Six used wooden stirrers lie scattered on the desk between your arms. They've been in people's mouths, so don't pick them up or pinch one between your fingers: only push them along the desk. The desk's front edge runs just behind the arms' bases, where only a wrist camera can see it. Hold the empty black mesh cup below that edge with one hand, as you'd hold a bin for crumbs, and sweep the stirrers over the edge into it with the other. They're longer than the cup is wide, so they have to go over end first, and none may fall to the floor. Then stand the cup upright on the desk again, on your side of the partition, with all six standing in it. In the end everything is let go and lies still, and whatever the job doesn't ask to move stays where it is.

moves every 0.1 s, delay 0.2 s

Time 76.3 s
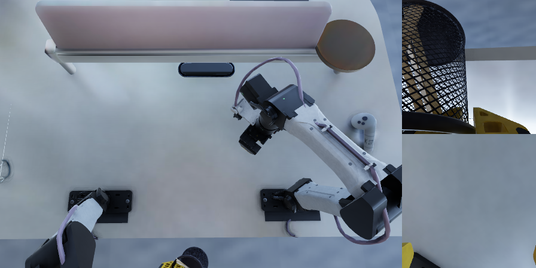C575 R551682312507600501566494575093 L482682213517585550402511514006

R510487515503497499500 L512490566496487511494
R504489509503497499500 L507497571497484511494
R502489506503498499500 L498500572497480510494
R502489506504498499500 L493500572497477509494
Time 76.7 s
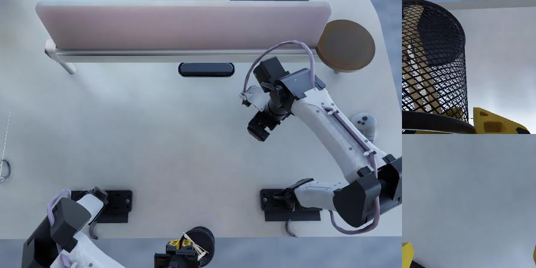C575 R555681317508600501565494576093 L488675234501588547400504495006

R502490506504499500500 L488501568496473507494
R502490506504499500500 L484502564496471505494
R502490505503499500500 L483514550496474503494
R502490505503500500500 L483525538496478502494
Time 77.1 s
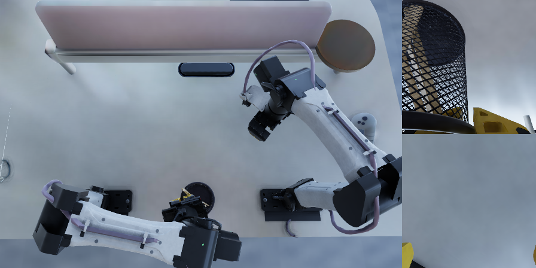C575 R555681317509600501564494577093 L487675259480588542407497463006

R501490505504500500500 L488533518497487501494
R501490505504500500500 L493535505497493500494
R501490505503500500500 L495528497497497501494
R501490505503500500500 L495521496497498501494
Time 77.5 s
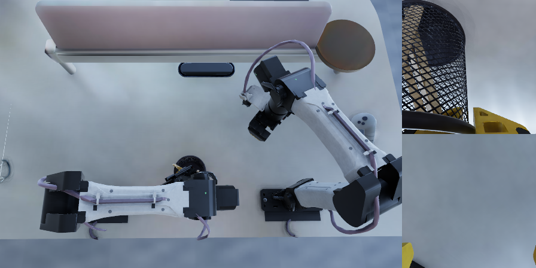C575 R555681317509600501564494577093 L484684269472588537415496447006

R501490506504500500500 L497517495497499501494
R501490506504500500500 L497518496498499502494
R501490505504500500500 L497515496498499502494
R501490505503500500500 L497514496498499502494
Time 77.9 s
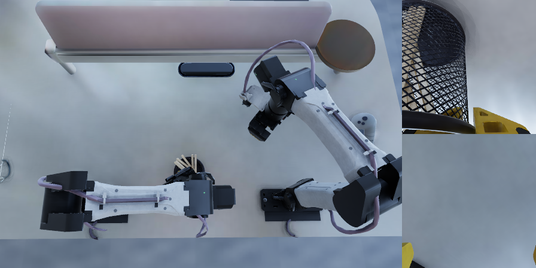C575 R555681317509600501564494577093 L484688269473589537415496447006

R501490505503500500500 L497511496498499502494
R501490505504500500500 L497509496498499503494
R501490506504500500500 L497508496498499503494
R501490505503500500500 L498508496498499502494
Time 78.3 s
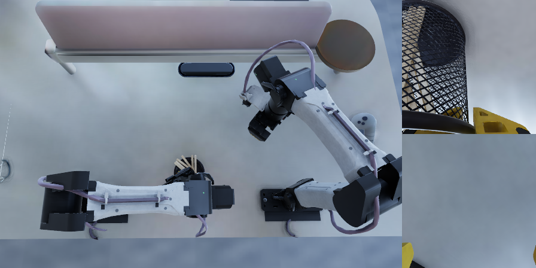C575 R555681317509600501564494577093 L484690269473589537415497447006

R501490505503500500500 L499509496498499502494
R501490505504500500500 L498508496498499502494
R501490505504500500500 L498508496498499503494
R501490505504500500500 L498508496498499503494
R501490505503500500500 L498508496498499502494
R501490505503500500500 L499508496498499502494
R501490505504500500500 L498508496498499502494
R501490505504500500500 L498508496498499502494
R501490505503500500500 L498508496498499502494
R501490505503500500500 L498508496498499502494
R501490505504500500500 L498508496498499502494
R501490506504500500500 L498507497498499502494
R501490505504500500500 L498507497498499502494
R501490505503500500500 L498506498
R501490505503500500500 L498506498
R501490505504500500500 L498507497
R501490505504500500500 L498506497
R501490505504500500500 L498506497
R501490505503500500500 L498506498
R501490505503500500500 L498506498
R501490505504500500500 L498507497
R501490505504500500500 L498503497499499502515
R501490505503500500500 L498499497499499502515
R501490505503500500500 L498497498498499502513
R501490506504500500500 L500494498
R501490505504500500500 L504482494499500499500
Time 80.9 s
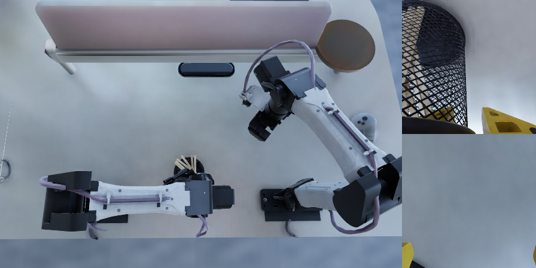C575 R555681317509600501564494577093 L483690269472589536416495446021

R501490505504500500500 L509471491
R501490505503500500500 L517460487500500492500
R501490505503500500500 L521455482501500487500
R501490505504500500500 L520460476502500484516
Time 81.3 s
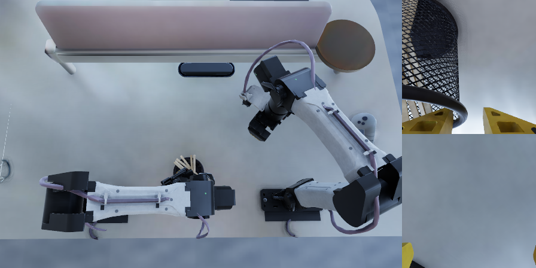C575 R555681317509600501564494577093 L483685268469588536416493445022

R501490505504500500500 L517464471502500481516
R501490505504500500500 L511471470502499482522
R501490505503500500500 L507475472502498484515
R501490505503500500500 L505481483501498489507
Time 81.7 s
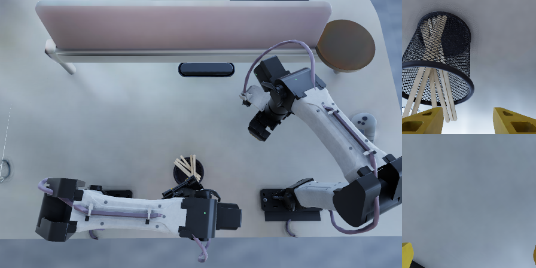C575 R555681317509600501564494577093 L488676259482590539415506448045

R501490505504500500500 L504484492501498492500
R501490505504500500500 L504485498500498493500
R501490505503500500500 L504485499500499494500
R501490505503500500500 L504485499500500494500
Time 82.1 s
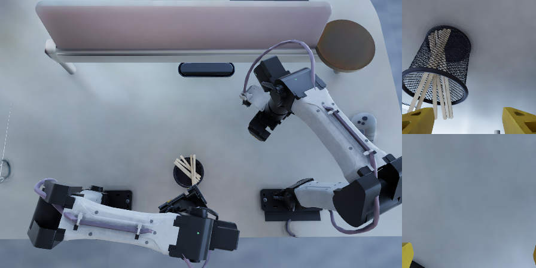C575 R555681317509600501564494577093 L489675255486591540417510446051

R501490505504500500500 L504485499500501494500
R501490505504500500500 L504486499500501495500
R501490505504500500500 L504486499500501495500
R501490505503500500500 L504486499500501495500
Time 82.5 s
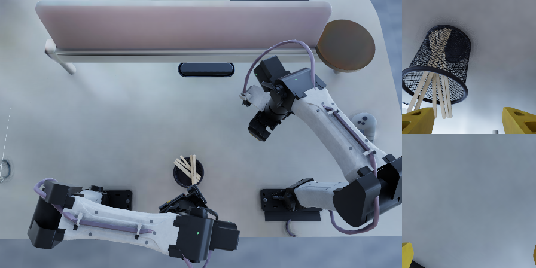C575 R555681317509600501564494577093 L489675255486591539417511445051

R501490505503500500500 L504486499500501495500
R501491505503500500500 L504486499500501495500
R502492503 L503488499500501495500
R502492503 L501492500500501497500
R502494503 L500496500
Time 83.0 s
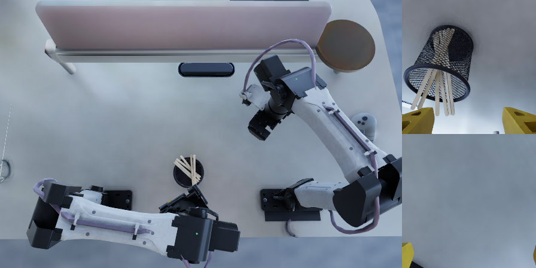C575 R555680318508600502564493577093 L490672254489591539417513445051

R502495503
R501494503
R501494502
R501495502
R501495502
R501495502
R501495502
R501495502
R501495502
R501496502
R501497501
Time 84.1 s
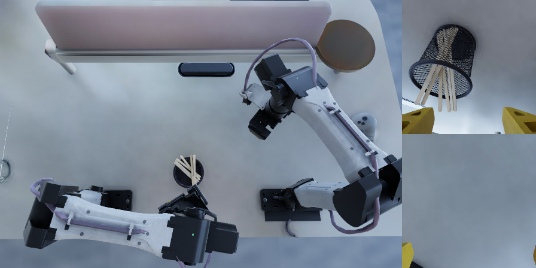C575 R555679318508600503564493576093 L490671254490591539417514446051

R501497500
R501497500
R501497500
R500497501
R500498501
R500498501
hold
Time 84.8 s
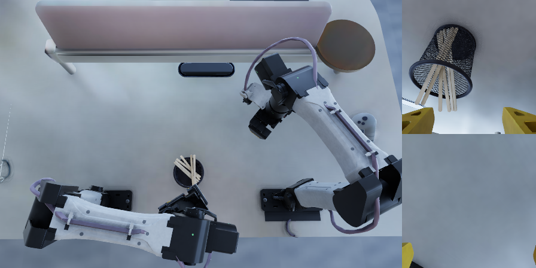C575 R556679319509600503564492577093 L490671254490591539417514446051

hold
hold
hold
hold
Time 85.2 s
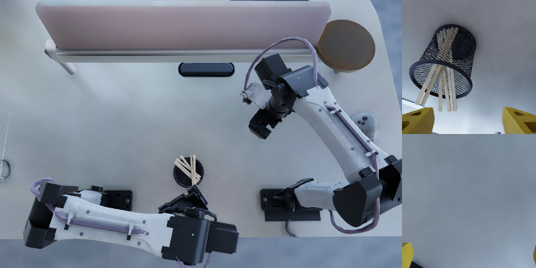C575 R556679319509600503564492577093 L490671254490591539417514446051

hold
hold
hold
hold
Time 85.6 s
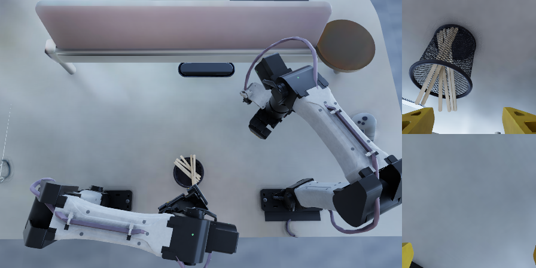C575 R556679319509600503564492577093 L490671254490591539417514446051

done
